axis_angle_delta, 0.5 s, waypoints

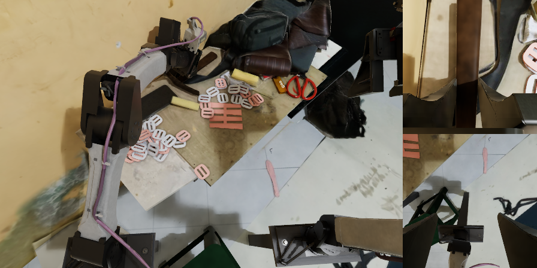R 268 -310 303, 47 2 -89, 1 -100 -1, 87. L 592 42 29, 55 -55 -63, -70 -71 1, 29. Camera 25 56 619, 44 -5 -89, -5 -100 3

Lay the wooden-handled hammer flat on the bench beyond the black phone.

right position: 0.0 0.0 0.0
left position: -0.2 0.2 -1.9; rotation: 0.25 0.95 0.20 2.3; gripper: 0.0
